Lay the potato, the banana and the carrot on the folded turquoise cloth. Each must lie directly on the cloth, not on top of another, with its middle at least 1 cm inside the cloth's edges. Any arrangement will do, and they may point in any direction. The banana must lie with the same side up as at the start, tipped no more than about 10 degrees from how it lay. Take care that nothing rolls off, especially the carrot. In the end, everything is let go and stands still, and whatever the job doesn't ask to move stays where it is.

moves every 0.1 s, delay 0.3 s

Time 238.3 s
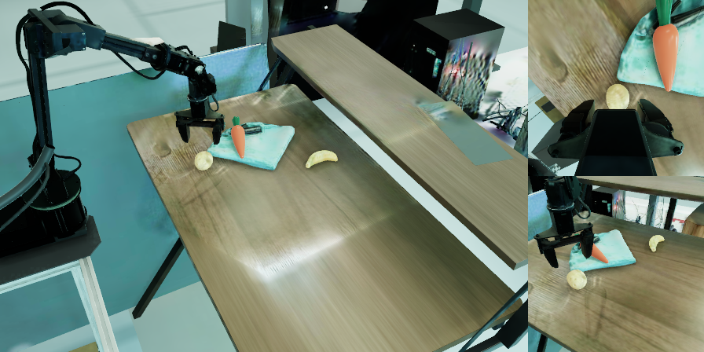C539 R467653468500600501401500511056

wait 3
R500515500
R500530500
R498529499
R497525498
R499520500
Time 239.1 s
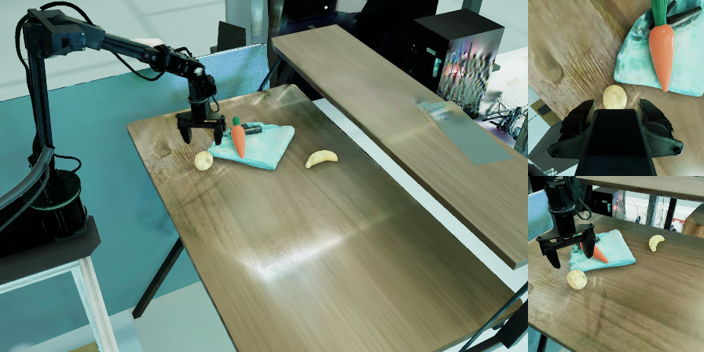C539 R468656468503600503401502511056

R498517499
R498513499
R499507500500500501460
R499504500500500501460
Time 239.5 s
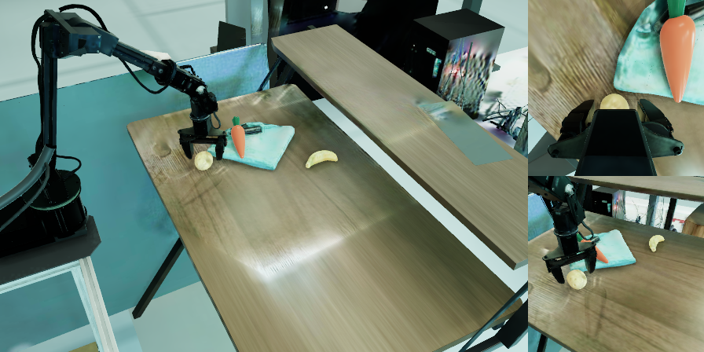C539 R468664468502600502401502511056

R499503500500500501460
R498503500500500501466
R498503500500500501466
R499502499499500501466
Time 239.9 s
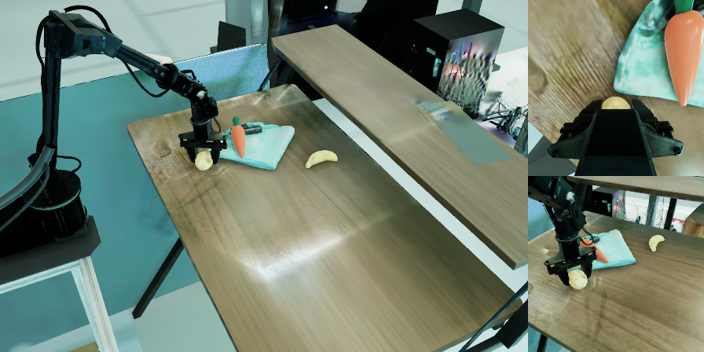C539 R468666468502600502401502511036

R499491499
R499480500
R505464505
R510454510
R510468509502500497490
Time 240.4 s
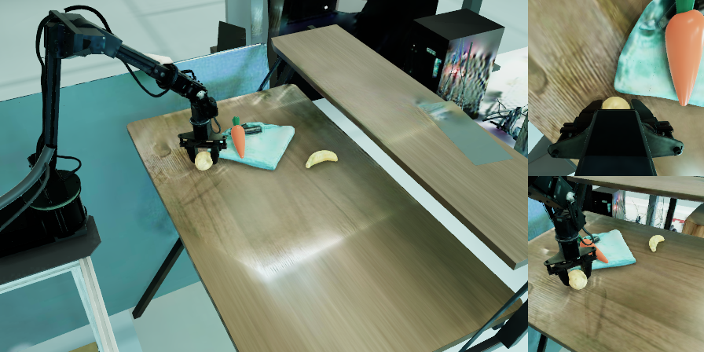C539 R467666467500600501401500511035

R505486505502500497490
R501494502
R501495502
R500496502
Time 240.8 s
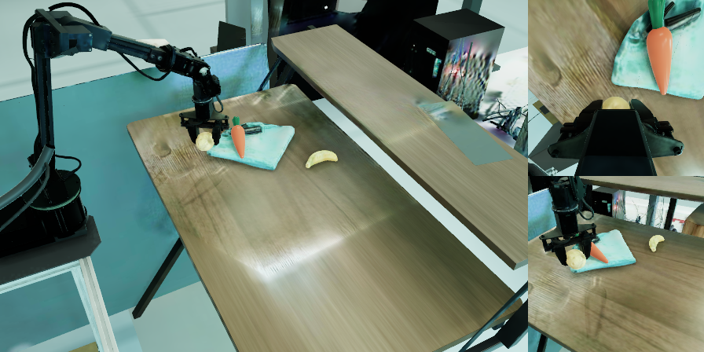C539 R469655469500600501401500512035

R500496501
R500496502
R500497501
hold
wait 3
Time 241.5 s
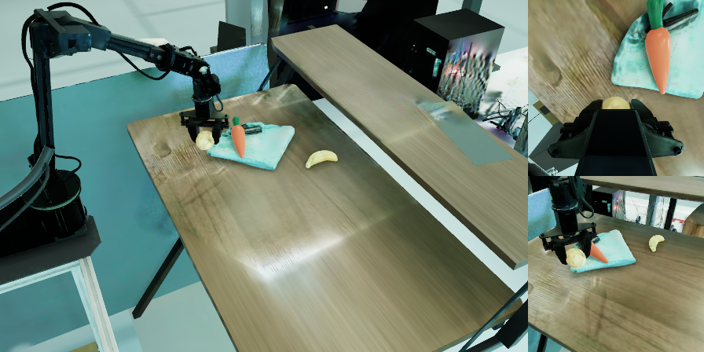C539 R469654469501600501401500512035

R511497510500508500490
R522495520500516500490
R527498525500517500490
R525503525499518502490
R525504525499518501490
R525505525499517501490
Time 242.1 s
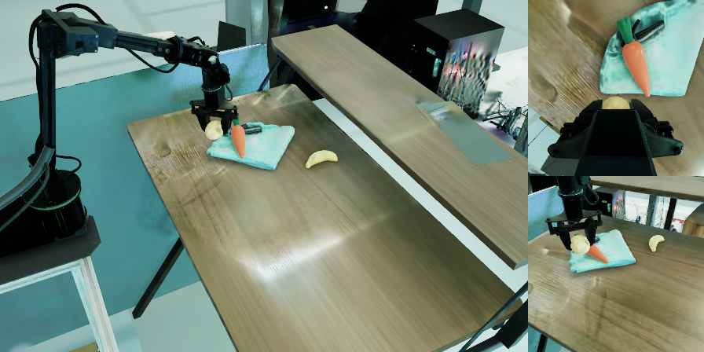C539 R476650474503600503404502529035

R523507525499516501490
R522508525499516501490
R520513523499515502490
R519518522499514501490
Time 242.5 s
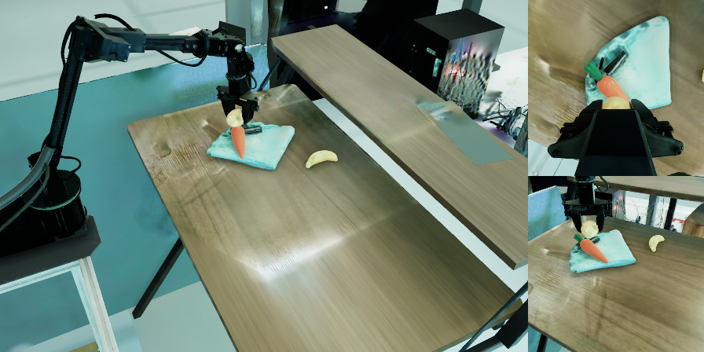C539 R487649484502600503417501555035

R513527516499511501490
R508533512499508501490
R503531507499504502490
R500527503
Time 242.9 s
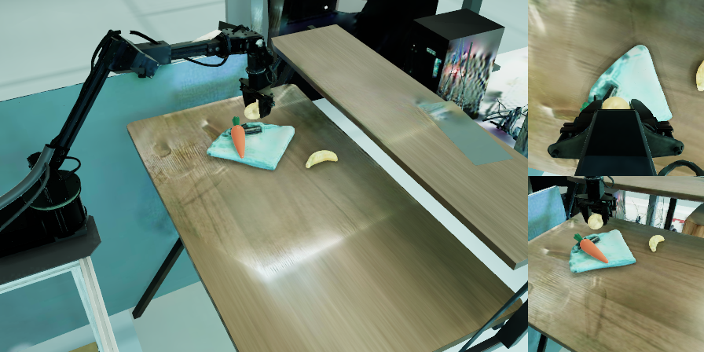C539 R496652492502600502432500573035

R499519503
R499514502
R499509502500499500514
R498508501500499500512
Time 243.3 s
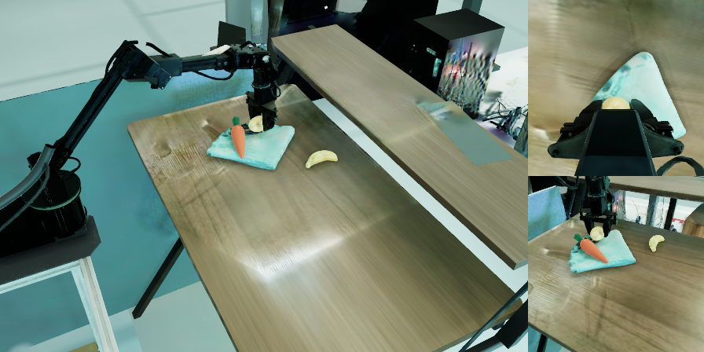C539 R498661494501600501436500577035

R498506501500499500509
R497505501
R498504501
R498504502
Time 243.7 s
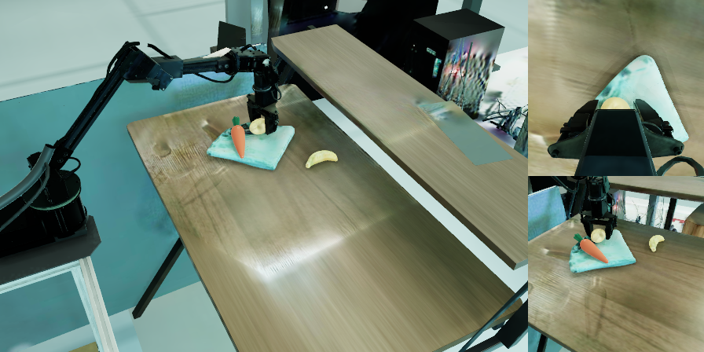C539 R498663494502600502436500577045

R498489502
R499472501
R503466498
R508462497
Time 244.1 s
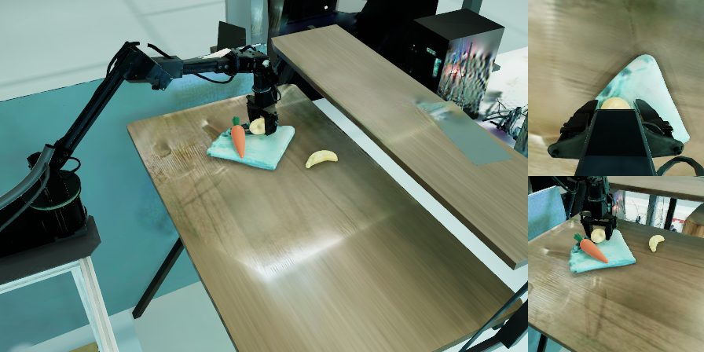C539 R498663494501600501436500577045

R517473489504503495507
R525485482507506491507
R530491478508508489500
R534494471508510489500
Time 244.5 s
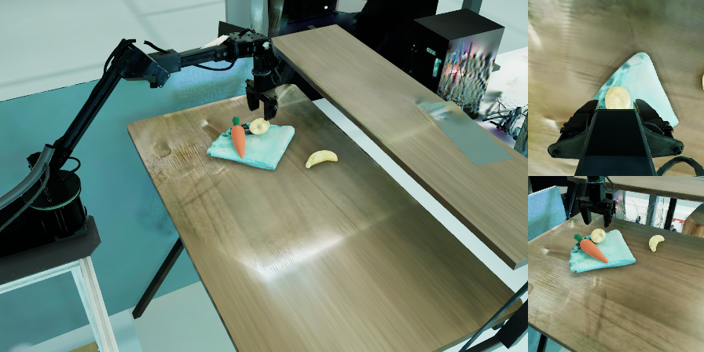C539 R498653495501600502436499577047

R522497478505507493500
R521500480505507493500
R528502479507508489500
R520503482505506492500
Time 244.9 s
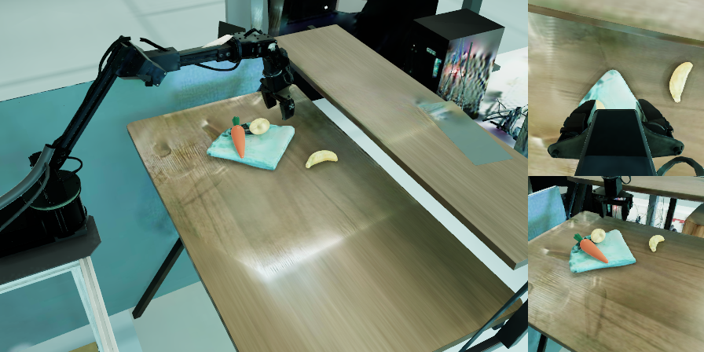C539 R509650488516598511443501582052

R521503478505507493500
R524502479506508491500
R521502480505507492500
R513501485502505496500
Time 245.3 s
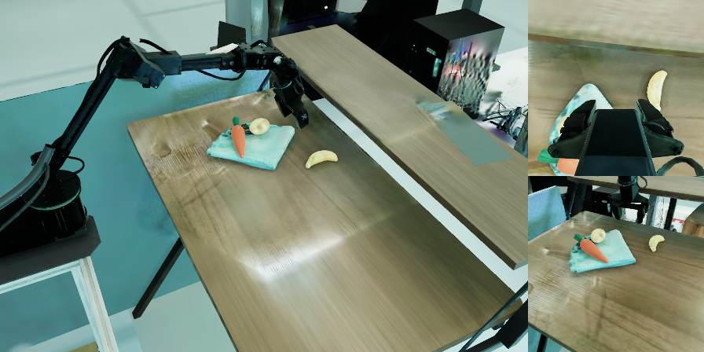C539 R517651483530594516449502586052

R511500488502504497500
R512500489503504495500
R512501489503505496500
R510502488502504498500
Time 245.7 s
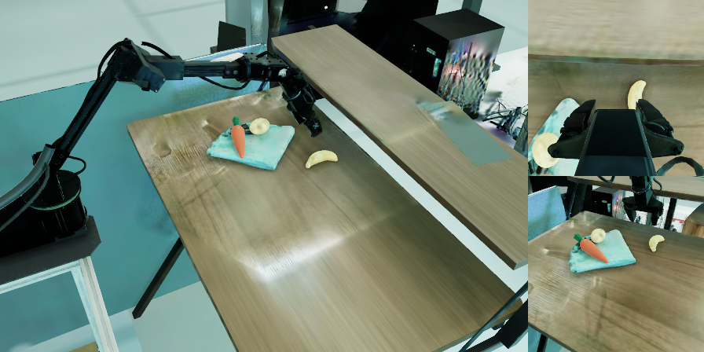C539 R524652478540590518454503589052

R509502489502504497500
R509502491502504497500
R507503491501503498500
R507503491502503498500
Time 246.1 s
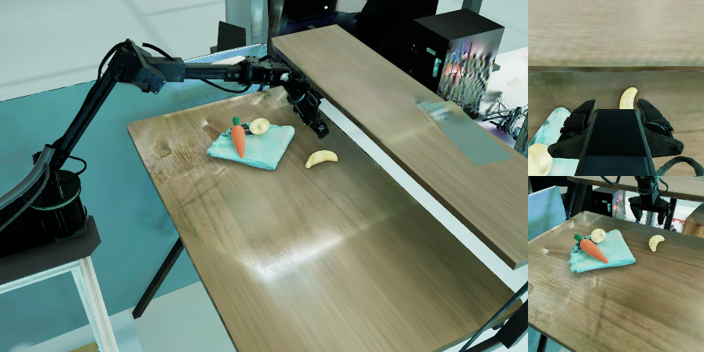C539 R528651475546586519457503590052

R507503491502503499500
R504503492
R502503495
R502501496
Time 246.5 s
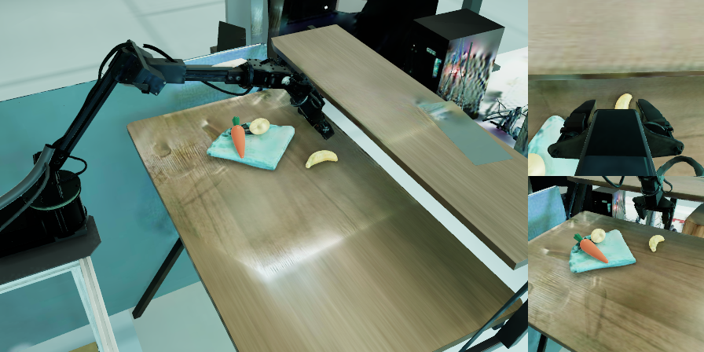C539 R530651474551584520459503591052

R502501496
R502501496
R502501496
R501501497
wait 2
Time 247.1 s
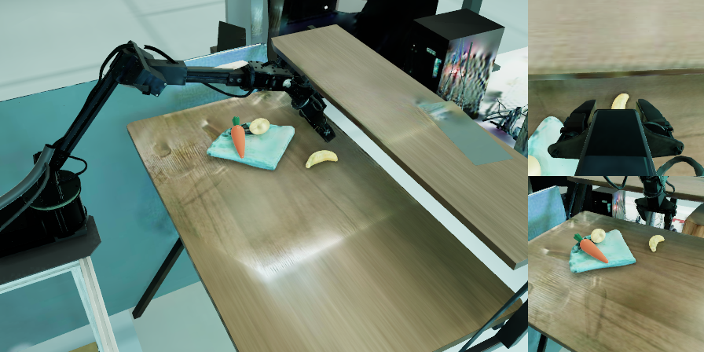C539 R531651473551584520461502592052

hold
R500515500
R500530500
R498533499
R498527499
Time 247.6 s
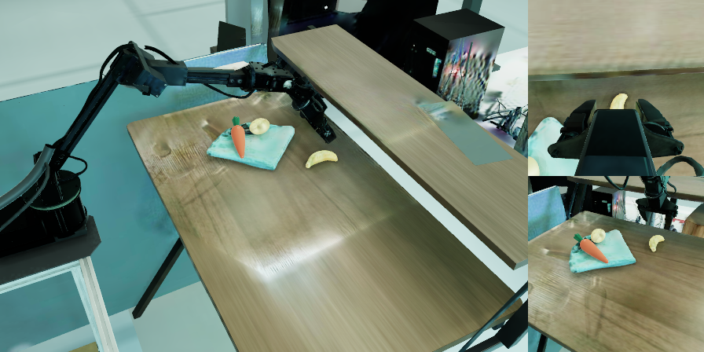C539 R531652473551583520461502592052

R499521499
R500515499
R499512499
R499506500499500500460
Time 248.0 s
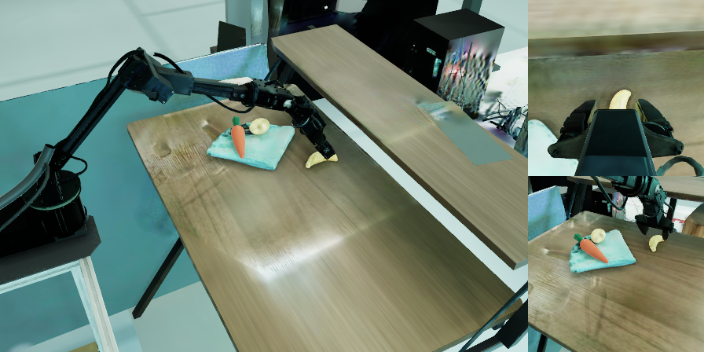C539 R531663473551584520461501592052

R499502500499500500460
R500500499499499500463
R500500500500500500479
R499501500500500500479
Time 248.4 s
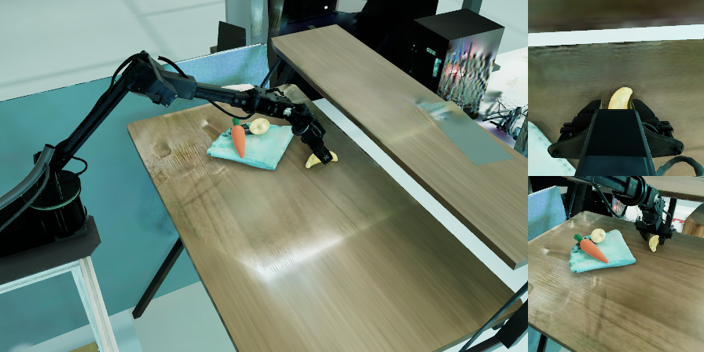C539 R531666473551584520462501592031

R500501499499500500480
R500489500
R499478500
R494465502
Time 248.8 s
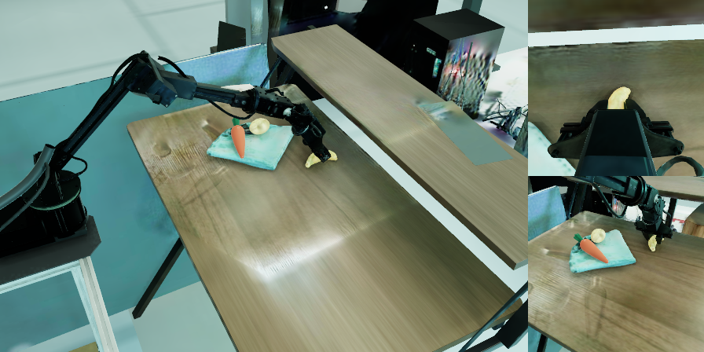C539 R531666473551584520462501592022

R490450504
R493463504
R497483503
R498497501
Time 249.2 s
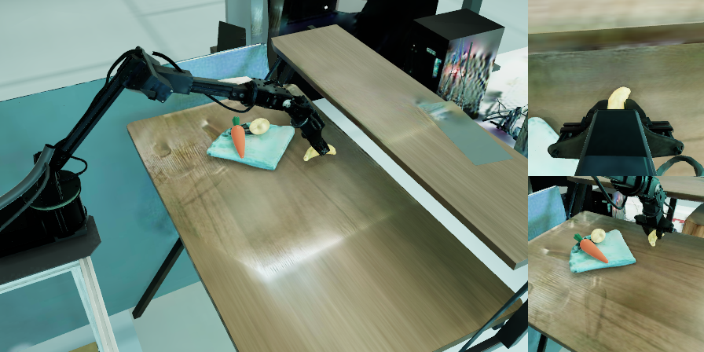C539 R530659472550585520463500593022

R498500501
R498499501
R498499501
hold
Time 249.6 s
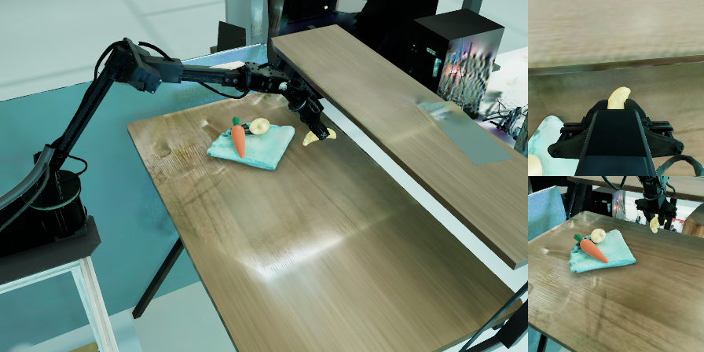C539 R529651472552583520464500593022

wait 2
R495500501500492500490
R490499503500483500490
R488496504501482500490
R490492503502482499490
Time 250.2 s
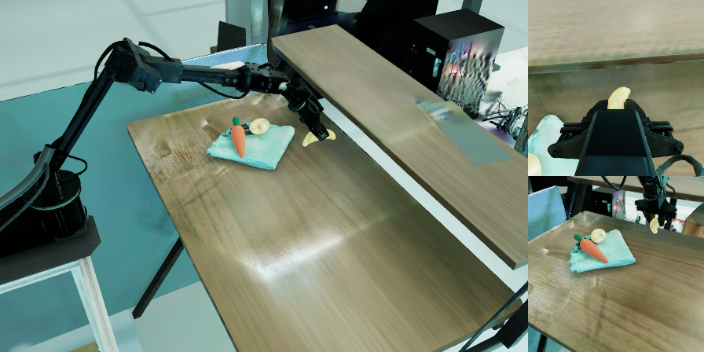C539 R529652471551584520461502592022

R490492503502482499490
R489495501501483500490
R490495500501483500490
R490494501502483500490
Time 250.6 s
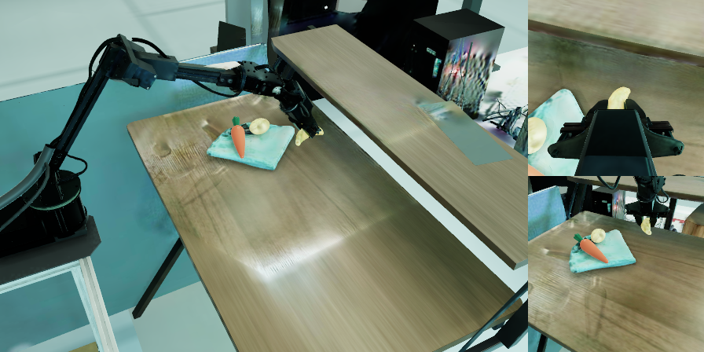C539 R523652475543584533435503576022

R489495501502483500490
R489495500501482499490
R489496501501482499490
R490496501502483500490
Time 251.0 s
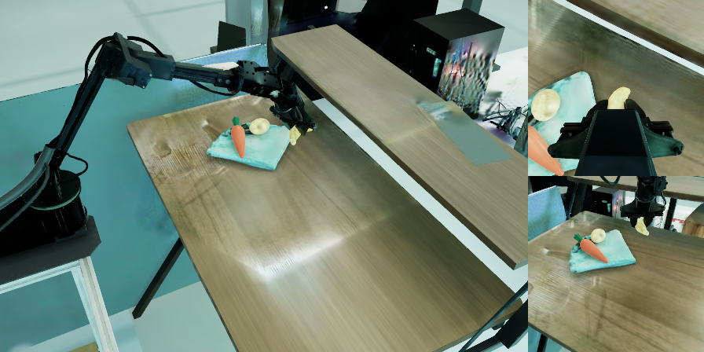C539 R517652476531585542417503556022

R490496501501483500490
R490496501501482499490
R490496502502482499490
R490497503502482499490
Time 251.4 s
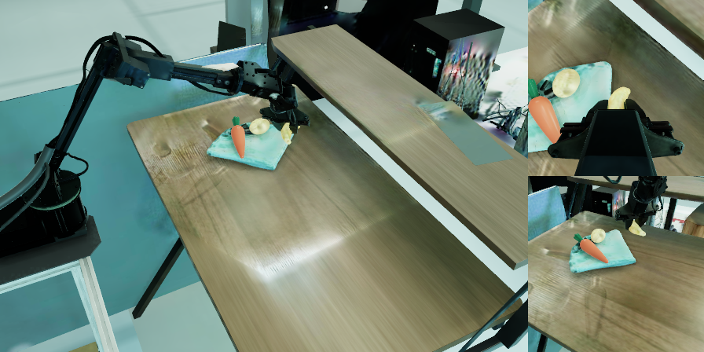C539 R512652477518586548405502531022

R491499502502482500490
R491500502502482500490
R492503502502483499490
R492505503501483500490
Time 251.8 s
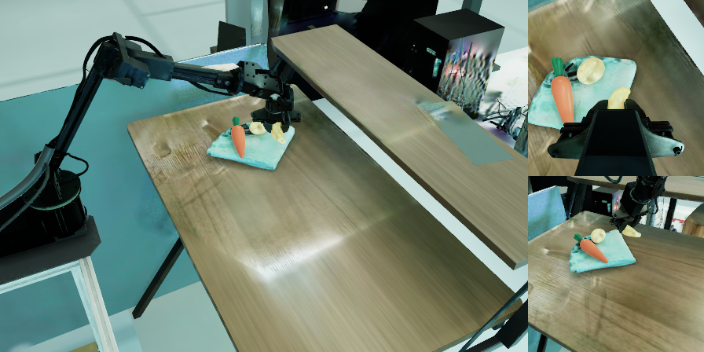C539 R506652478503586551400501503022

R493506503501482500490
R494508503501481499490
R495514503501485499490
R496518503501489500490
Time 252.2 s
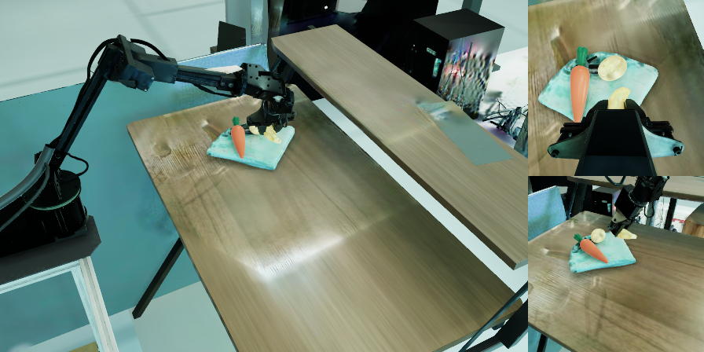C539 R501653478488586550403501476022

R497520503501494500490
R500519502
R501514502
R501511502
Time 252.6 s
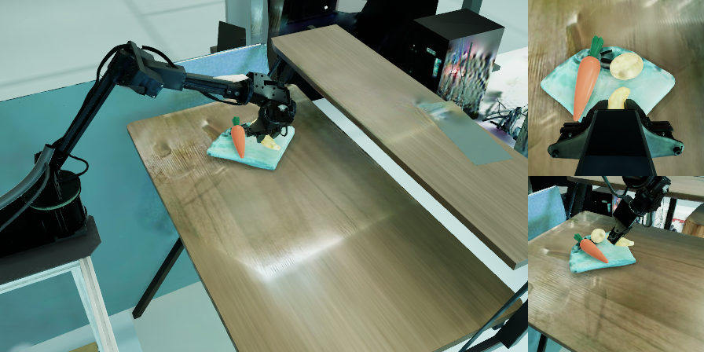C539 R499659478479585548409500460022

R501506501501499499514
R501503501501499499512
R501503501500500500509
R501502501
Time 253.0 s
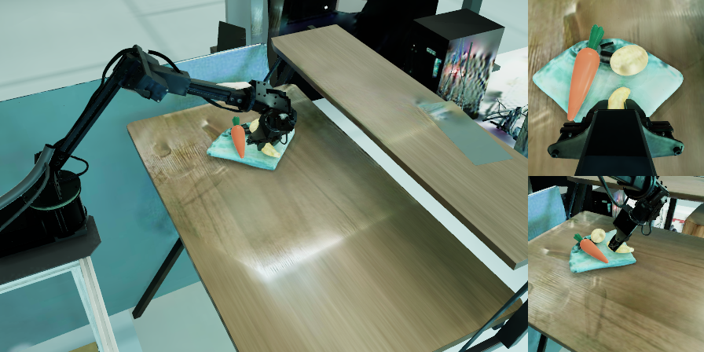C539 R499663478479585548409501458022

R501501502
R501500502
R501484501
R501467501
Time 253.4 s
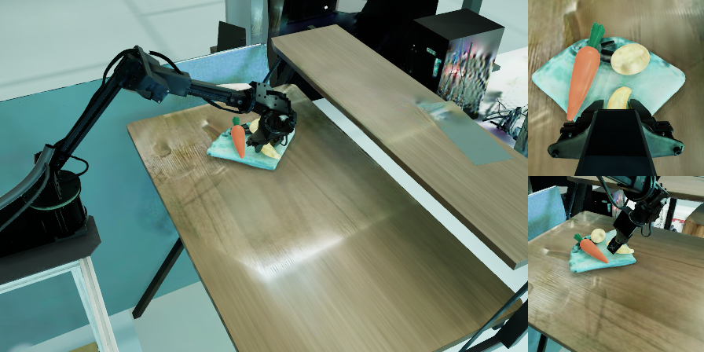C539 R499664478478585548410500457032

R497461499501500499524
R496458497501500497524
R486460492500500499513
R480461488
R486475491
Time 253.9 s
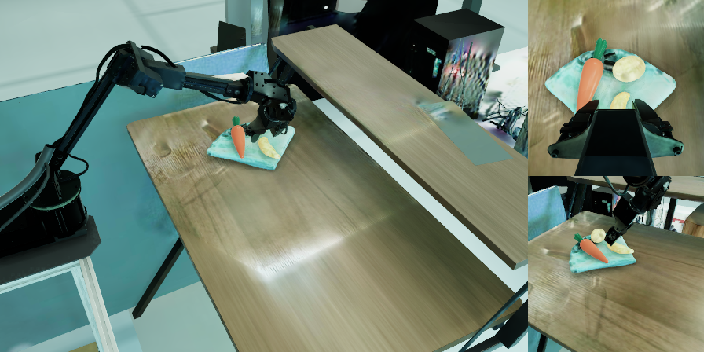C539 R499655478478584549409501458049

R496488496
R499497498
R498500498
R498499498
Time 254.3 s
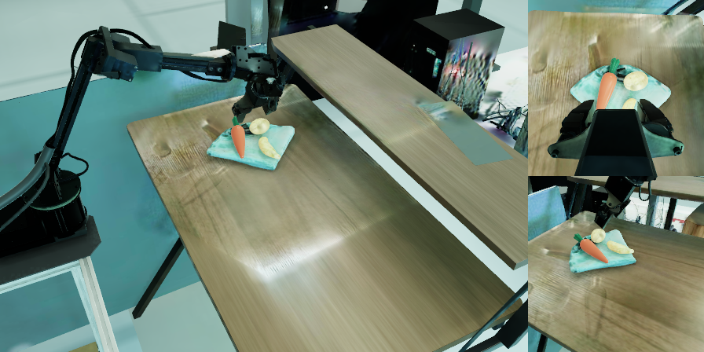C539 R493642476480584550410504457056

R499499498
hold
hold
hold
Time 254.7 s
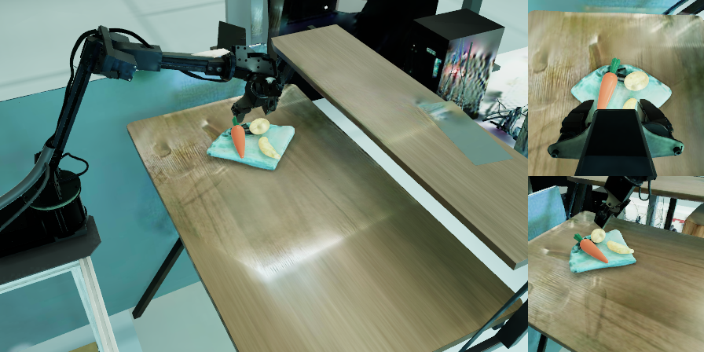C539 R493642476479585549410503457056

hold
hold
hold
hold
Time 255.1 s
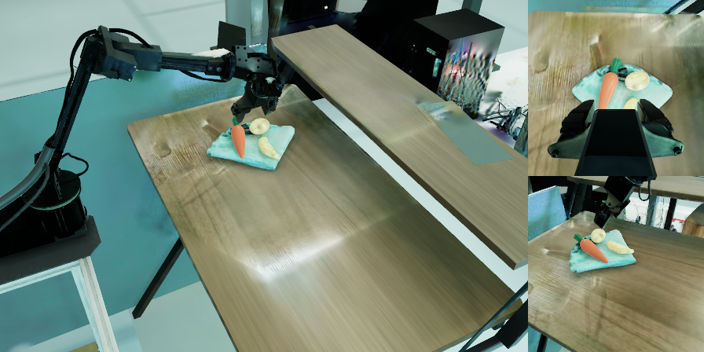C539 R493642476479585549410503457056

hold
hold
hold
hold
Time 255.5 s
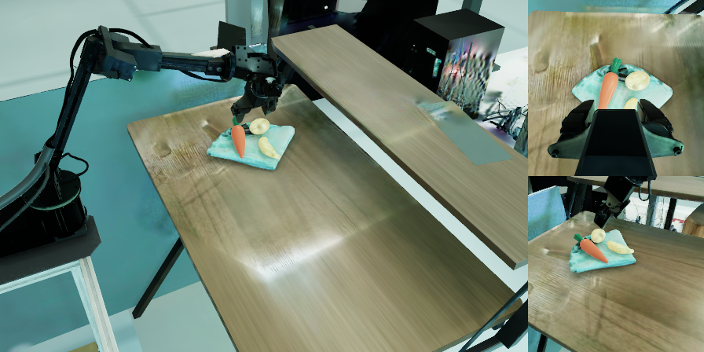C539 R493642476479585549410502457056

hold
hold
hold
hold
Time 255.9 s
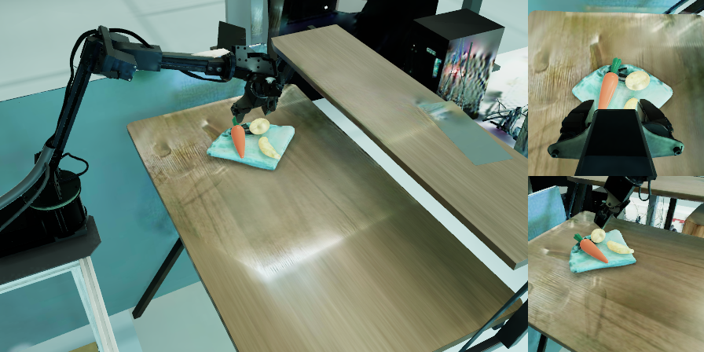C539 R493642476479585549410502457056

done
